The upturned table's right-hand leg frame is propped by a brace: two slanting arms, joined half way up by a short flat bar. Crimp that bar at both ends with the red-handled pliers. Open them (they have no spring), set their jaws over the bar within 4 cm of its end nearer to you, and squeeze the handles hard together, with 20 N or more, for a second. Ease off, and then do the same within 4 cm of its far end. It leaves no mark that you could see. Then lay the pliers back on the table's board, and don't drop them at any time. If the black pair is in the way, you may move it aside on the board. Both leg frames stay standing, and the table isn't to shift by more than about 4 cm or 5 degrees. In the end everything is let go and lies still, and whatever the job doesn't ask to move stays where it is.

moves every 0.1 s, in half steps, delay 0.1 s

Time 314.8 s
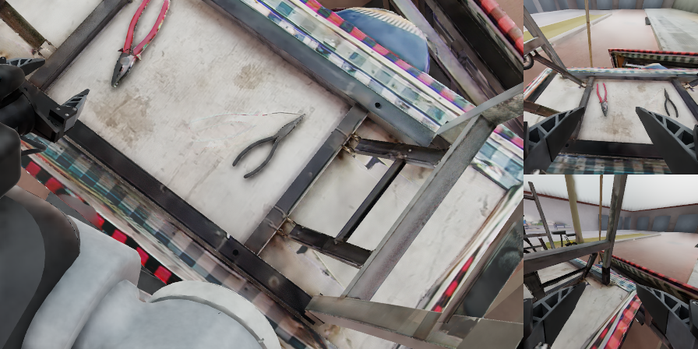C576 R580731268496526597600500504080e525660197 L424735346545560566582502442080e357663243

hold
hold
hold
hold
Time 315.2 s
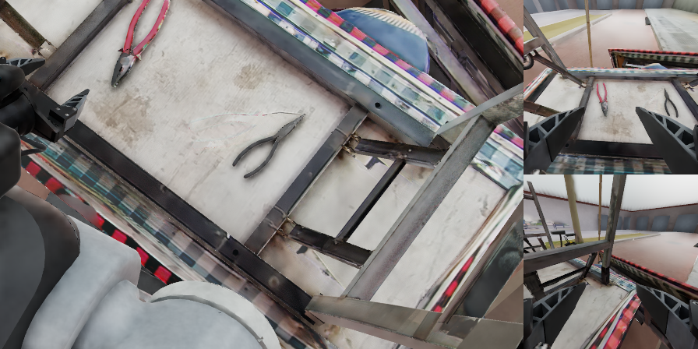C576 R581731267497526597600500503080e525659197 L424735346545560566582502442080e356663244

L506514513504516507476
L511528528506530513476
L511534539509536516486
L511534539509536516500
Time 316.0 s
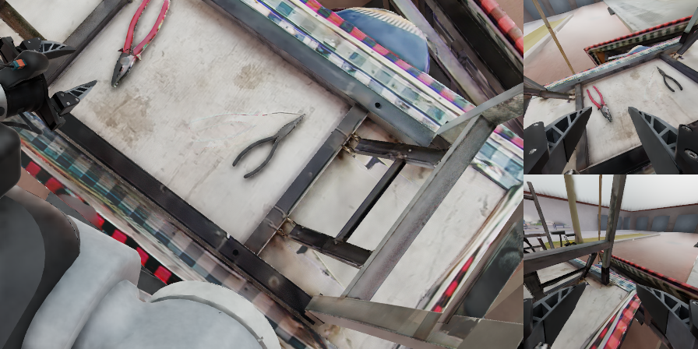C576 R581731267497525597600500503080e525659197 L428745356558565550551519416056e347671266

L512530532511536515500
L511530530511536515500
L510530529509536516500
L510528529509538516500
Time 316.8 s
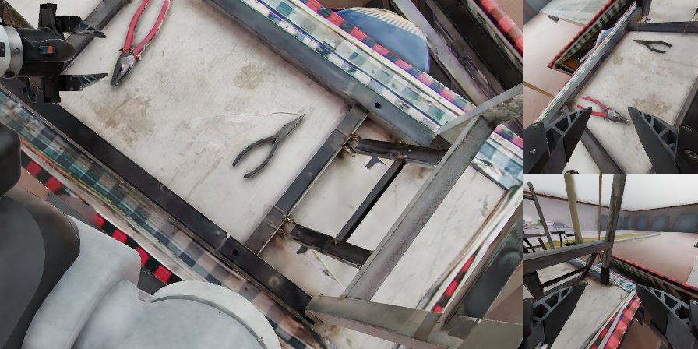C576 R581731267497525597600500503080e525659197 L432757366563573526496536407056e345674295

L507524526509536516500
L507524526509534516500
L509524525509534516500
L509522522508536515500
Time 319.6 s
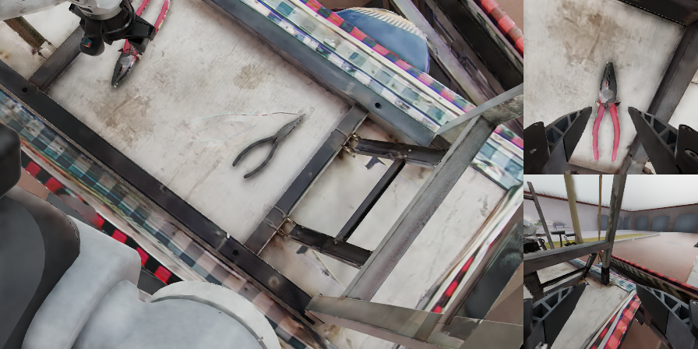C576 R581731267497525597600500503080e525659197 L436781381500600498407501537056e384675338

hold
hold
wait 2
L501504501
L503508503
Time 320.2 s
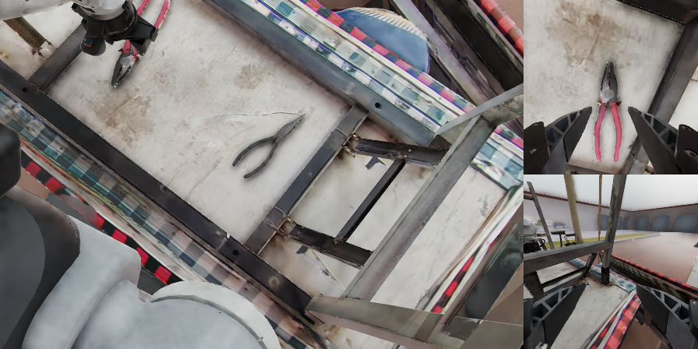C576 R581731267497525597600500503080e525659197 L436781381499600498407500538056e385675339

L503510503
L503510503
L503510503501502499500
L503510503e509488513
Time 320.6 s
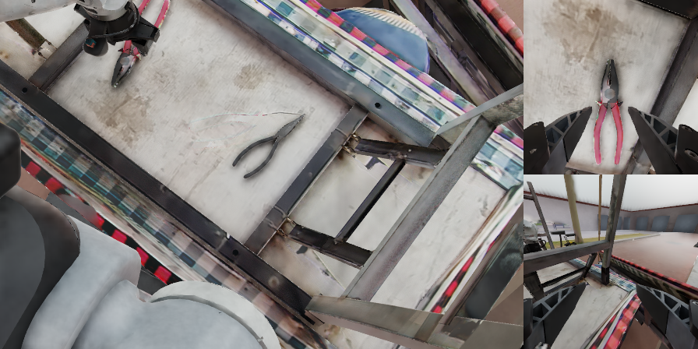C576 R581731267497525597600500503080e525659197 L437783382499600498408500538056e387675339

L501510501e511488515
L495508507
L498510504
L500510500
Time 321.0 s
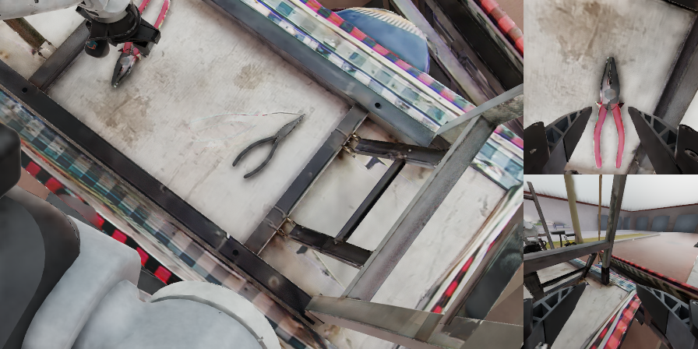C576 R581731267497525597600500503080e525659197 L437785382500600498408500539056e388674340

L499510501
L499510501
L500508500
L501506501
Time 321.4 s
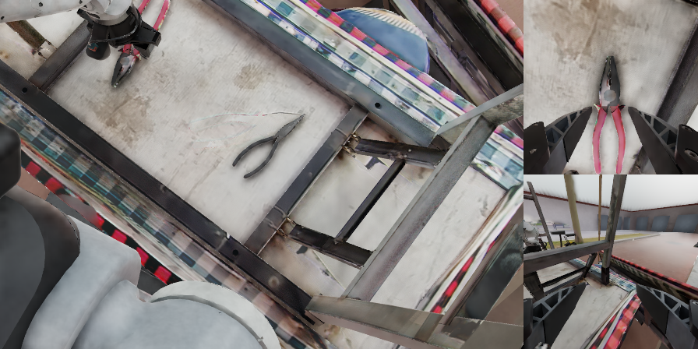C576 R581731267497525597600500503080e525659197 L437787382500600498408500539056e390674340

L501506501e508492509
Le507490510
L497500503
hold
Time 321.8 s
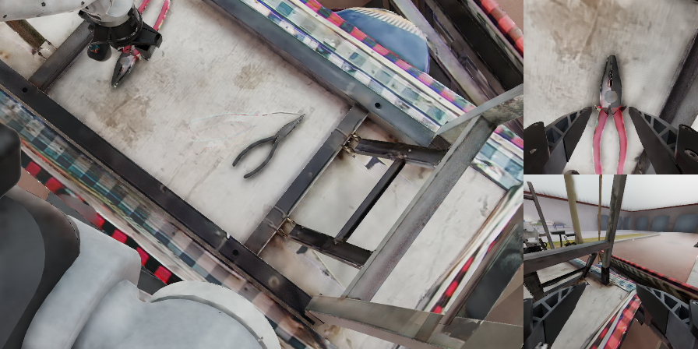C576 R581731267497525597600500503080e525659197 L437788382500600498408500539056e391673341

hold
hold
hold
L500500500500500500460
L500500500500500500460
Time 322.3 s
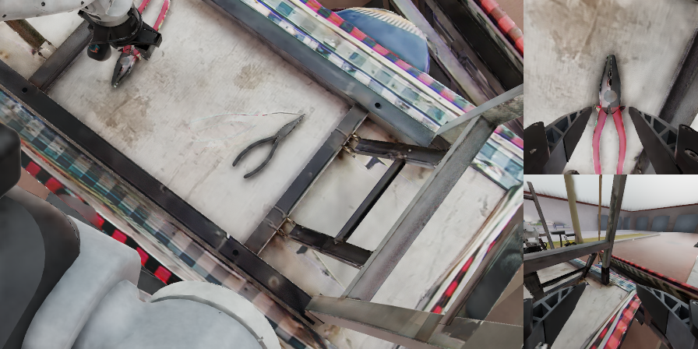C576 R581731267497525597600500503080e525659197 L437788382500600499408500539050e391673341

L500500500500500500460
L499500501500500500465
L499500501500500500465
L500500500500500500465
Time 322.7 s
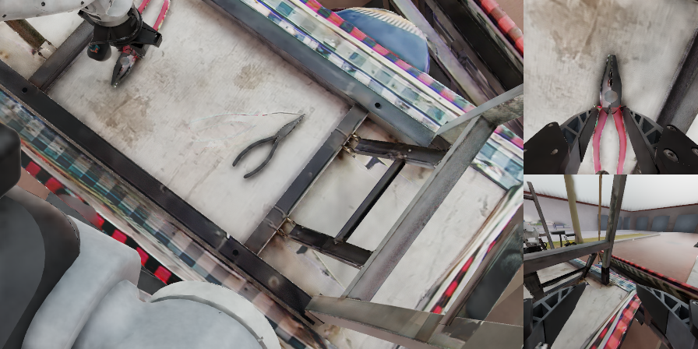C576 R581731267497525597600500503080e525659197 L437788382500600498408500539035e391673341

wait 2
L500494500
L500486500
L515484492500482500490
L532484485500466500490
L542486478500460497490
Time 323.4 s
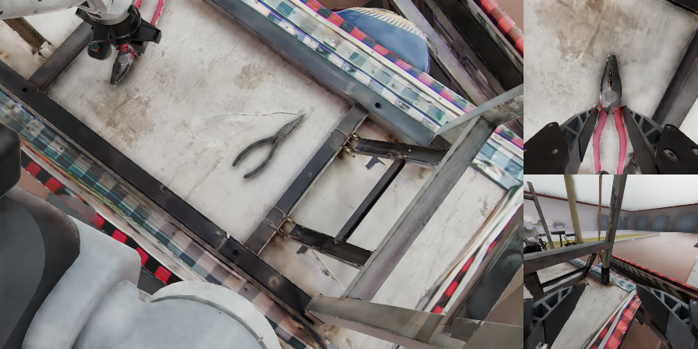C576 R581731267497525597600500503080e525659197 L437786382498600499405499530035e390673341

L544488477500460497490
L541492480499462499490
L542496478499462499490
L541498480500460497490
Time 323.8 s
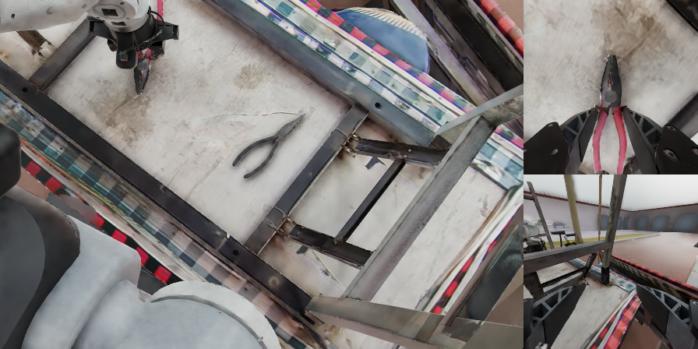C576 R581731267497525597600500503080e525659197 L444784378499600499400499502035e391676338

L538498479499460499490
L539498478499460499490
L541498480500460497490
L537500478499460499490
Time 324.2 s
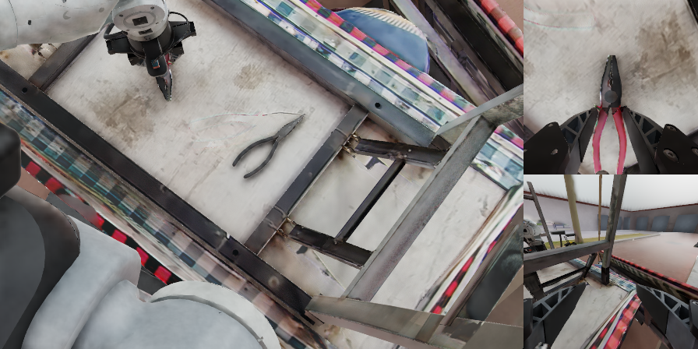C576 R581731267497525597600500503080e525659197 L452784374499600499404499473035e396679335

L537500478499460499490
L538498479499460499490
L535498479500460500490
L537498478500460500490
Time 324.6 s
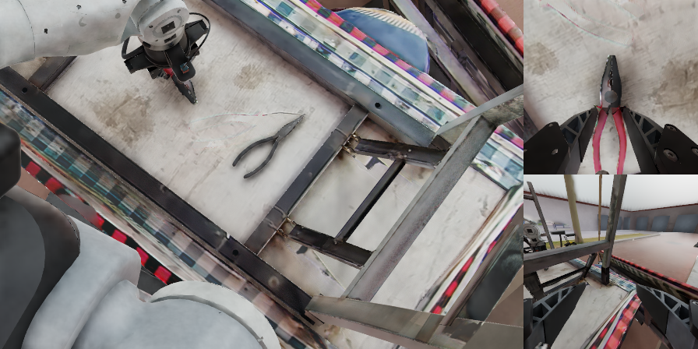C576 R581731267497525597600500503080e525659197 L458784371500600500416499446035e400681332

L538500477499460499490
L537500478499460499490
L537500478499460499490
L538498479499460499490
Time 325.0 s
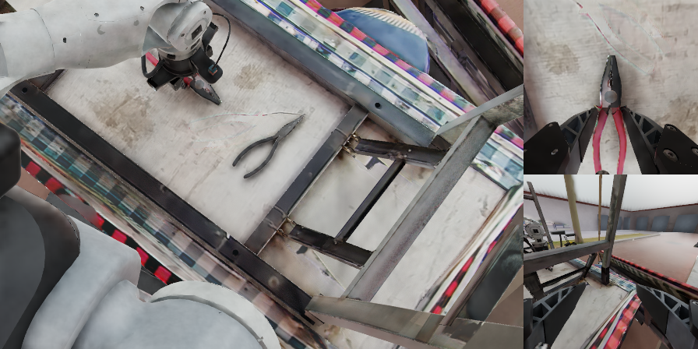C576 R581731267497525597600500503080e525659197 L465784367499600500435499424035e406683329

L538498479499460499490
L538500479499460499490
L537502478499460499490
L535506479499460499490
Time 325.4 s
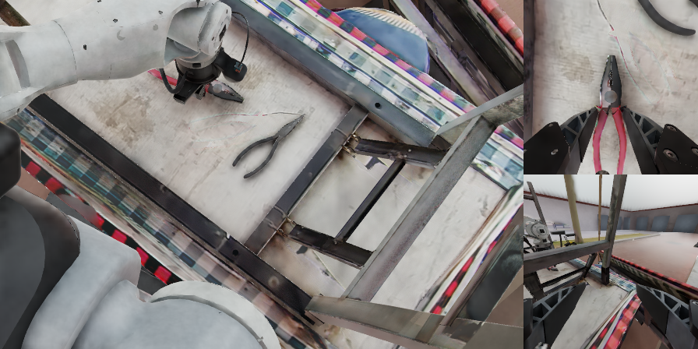C576 R581731267497525597600500503080e525659197 L471784363500600500460500408035e413684325

L531508480499464499490
L524508484499476499490
L519506485500480500490
L516504488500480500490
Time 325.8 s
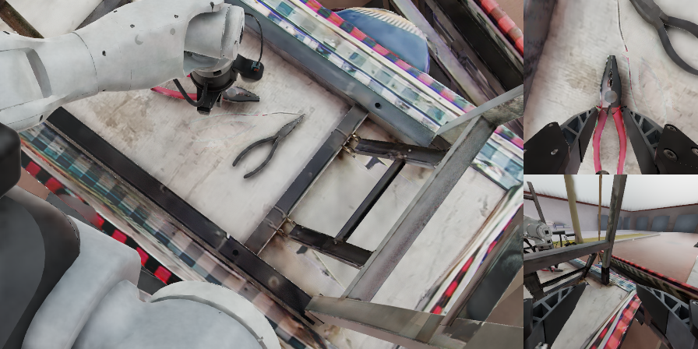C576 R581731267497525597600500503080e525659197 L476785360500600500481500402035e419683322

L519504488499484499490
L513504491497486500490
L513502494499488499490
L513500496500490500490
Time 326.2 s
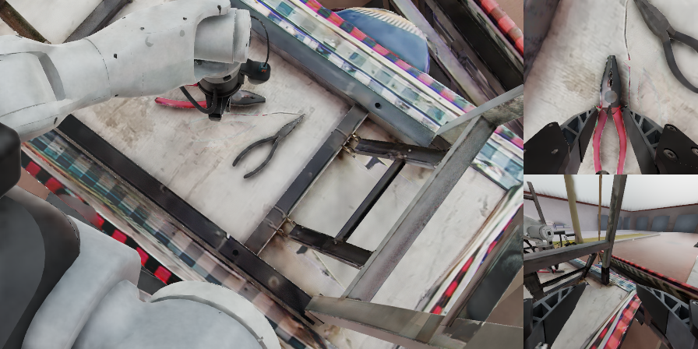C576 R581731267497525597600500503080e525659197 L479786358500600500492500400035e423682320

L507504496
L506506497
L504504502
L506500500
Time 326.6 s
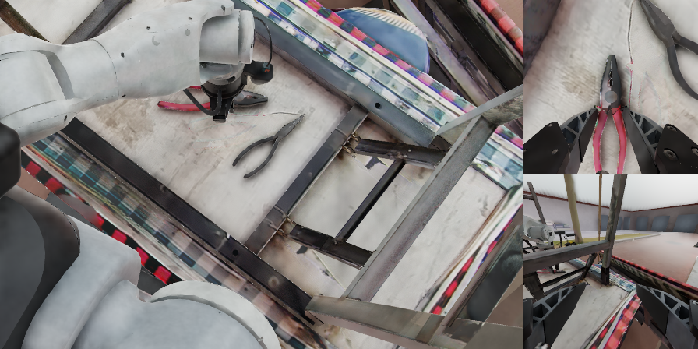C576 R581731267497525597600500503080e525659197 L479787358499600500495500400035e426681320

L504500499
L504500499
L504500499
hold
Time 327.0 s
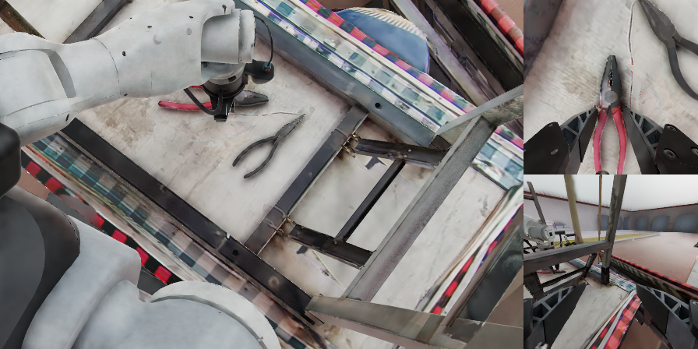C576 R581731267497525597600500503080e525659197 L480787358499600500495500400035e426681320

hold
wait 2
L503500497500500497514
L503500497499500499512
L500500497500500500510
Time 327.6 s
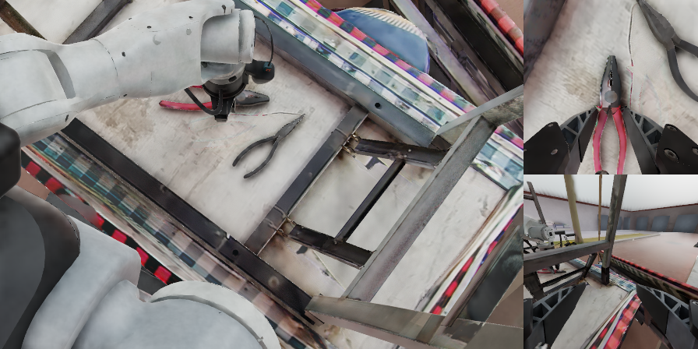C576 R581731267497525597600500503080e525659197 L480787358500600500495500400040e426681320

hold
hold
hold
L499486501
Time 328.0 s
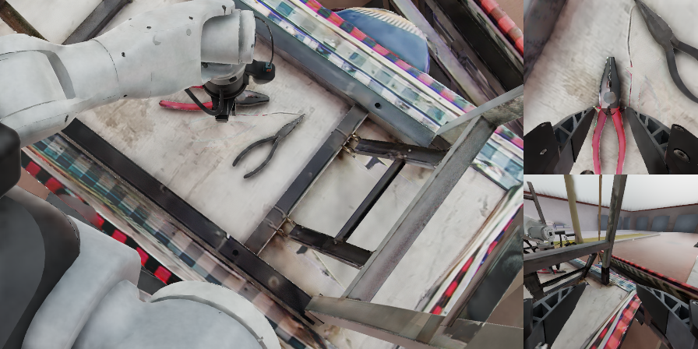C576 R581731267497525597600500503080e525659197 L480787358500600500495500400046e425682320

L500472500
L500472500499502484500
L497478497499502469500
L480486496498500464500
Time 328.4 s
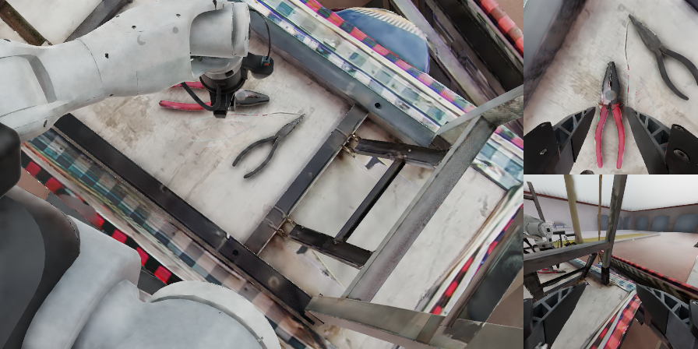C576 R581731267497525597600500503080e525659197 L481782358507600500494500400046e417685319

L479486492496500463500
L471490494498500464500
L465492494498500464500
L461496492498500464500
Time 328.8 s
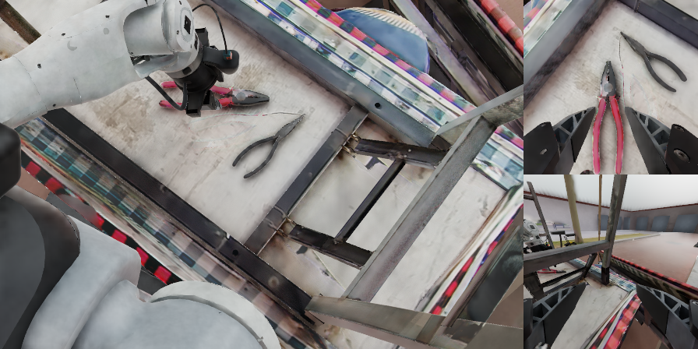C576 R581731267497525597600500503080e525659197 L477780357533594497493499400046e398691313

L458498492498500464500
L457502491496500466500
L456504493498500467500
L470504497500498482500e476502476
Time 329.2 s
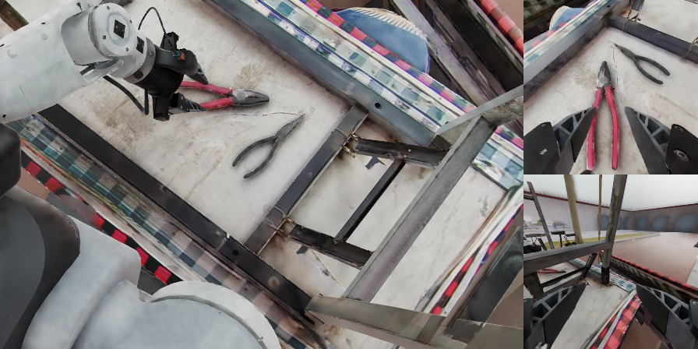C576 R581731267497525597600500503080e525659197 L470779356557582495491500400046e385693307

L472508496498498483500e484502479
L482502495497500476500
L470508497497498481500
L476508497498500483500
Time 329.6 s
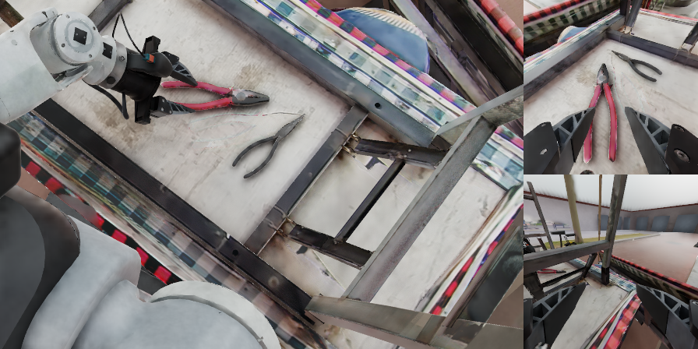C576 R581731267497525597600500503080e525659197 L466779355569572494492500400046e381693303

L483508496497500481500
L483508499497500484500
L484506501498500486500
L490502504500498492500
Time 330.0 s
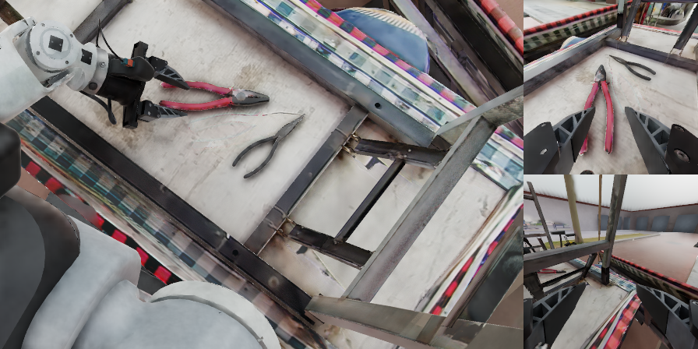C576 R581731267497525597600500503080e525659197 L462780354578562492490500400046e380693304

L491506502499498487500
L496504501498500477500
L492510500497500479500
L496506504499498490500
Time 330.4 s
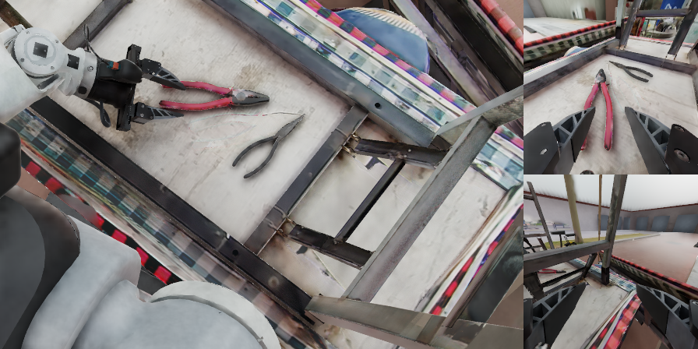C576 R581731267497525597600500503080e525659197 L461781354585553492490500400046e382692305

L498502504
L503498503
hold
hold
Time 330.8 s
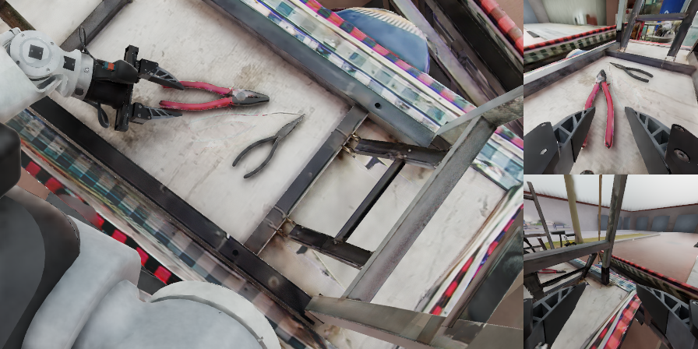C576 R581731267497525597600500503080e525659197 L461781354586550492491500400046e383692307

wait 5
L501504499500502500482
L501508499500502500482
L503510497500502500490
L503512497
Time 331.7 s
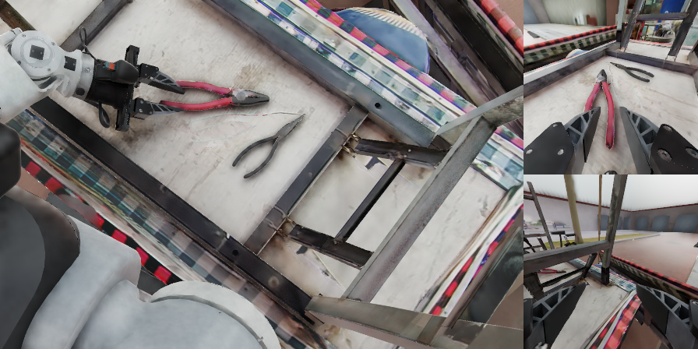C576 R581731267497525597600500503080e525659197 L461782354586550492491500400029e384692308

L503510497
L501510499
L501510499
L500512500
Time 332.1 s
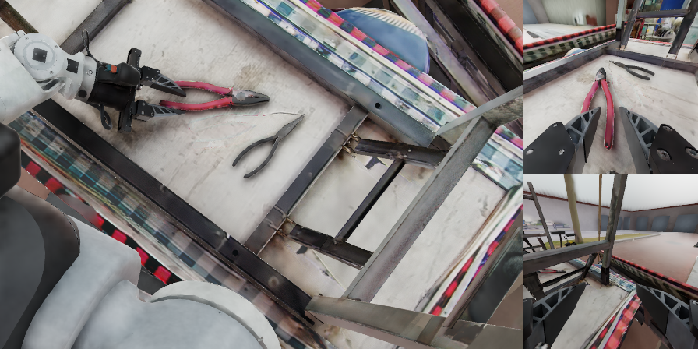C576 R581731267497525597600500503080e525659197 L461784354586550492491500400029e386692309

L500510500
L501510499
L501510499
L501508499
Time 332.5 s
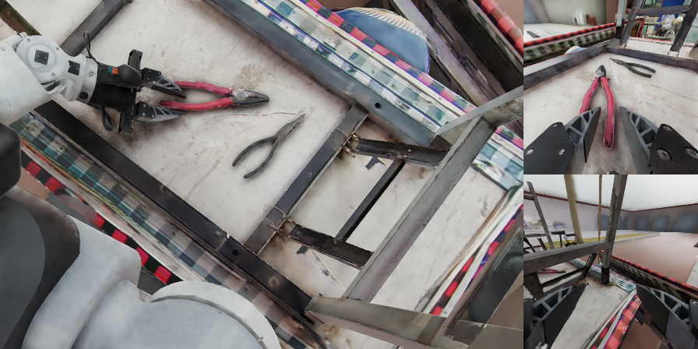C576 R581731267497525597600500503080e525659197 L462786354586550492491500400029e389692312

L500506500
L499508499
L499508499
L500508500
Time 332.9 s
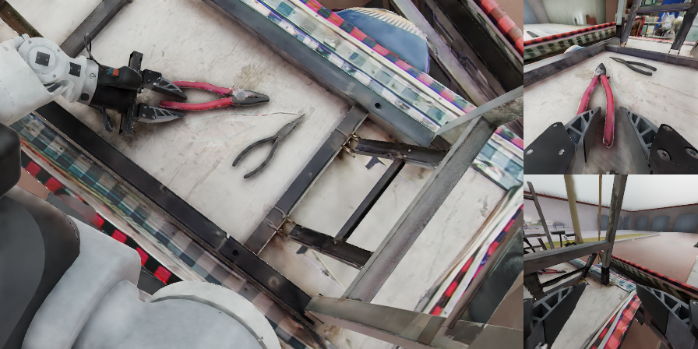C576 R581731267497525597600500503080e525659197 L461787354586550492491501400029e390692313

L500500500
L500500500500500500500
hold
hold
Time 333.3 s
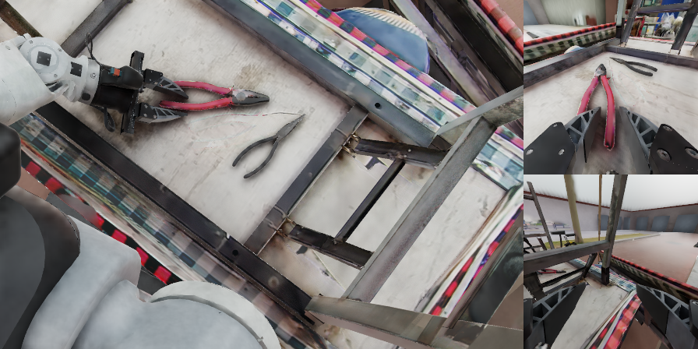C576 R581731267497525597600500503080e525659197 L462787354587550492490501400029e391691314

hold
hold
R500500500500500500460 L500500500500500500471
R500500500500500500460 L500500500500500500471
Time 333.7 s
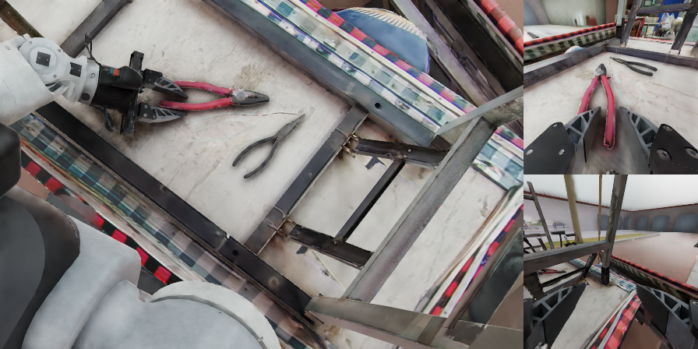C576 R581731267497525597600500503073e525659197 L462787354587549492491501400022e391691314

R500500500500500500461 L500500500500500500484
R500500500500500500480 L500500500500500500487
R500500500500500500492 L500500500500500500487
L500500500500500500487
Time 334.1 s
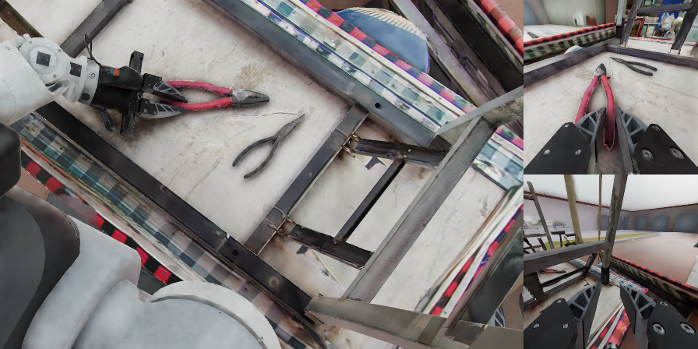C576 R581731267497525597600500503028e525659196 L462787354587549492491501400013e391691314

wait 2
R480500480502502509500
R458498459503506519500
R444504443503508524500
R456506454502504517500
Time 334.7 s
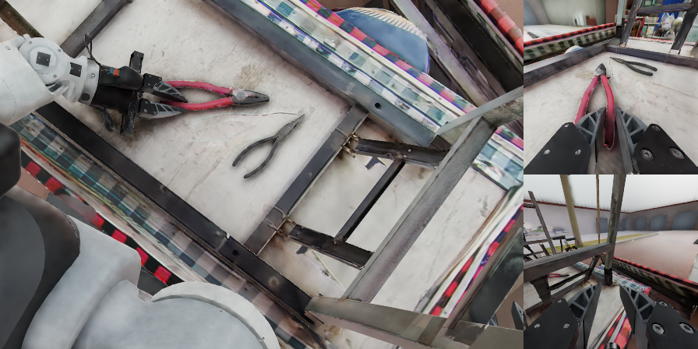C576 R576730263497523597600507501028e523658193 L462787354587549492491501400013e391691314

R456506459503506519500 L500498500
R450498459506508522500 L500496500
R436502450504508526500 L500492500
R460504464502506517500 L500494500
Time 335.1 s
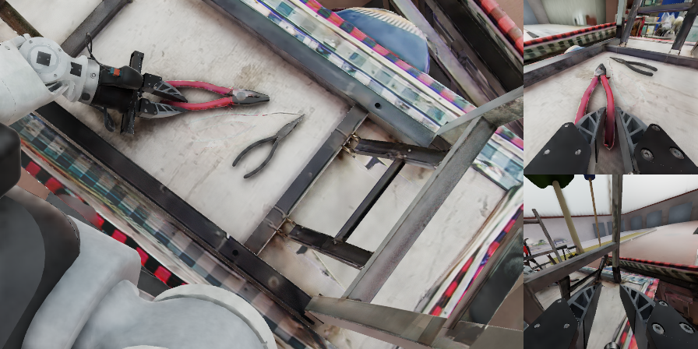C576 R567730255498519598598521497028e516657188 L462787354586550492490501400013e390691313

R456502469502506517500 L501478501510506499490
R445496469506508522500 L501462501520512498490
R435498464506508524500 L503456500523514496490
R435498467506510527500 L505454493524514497490
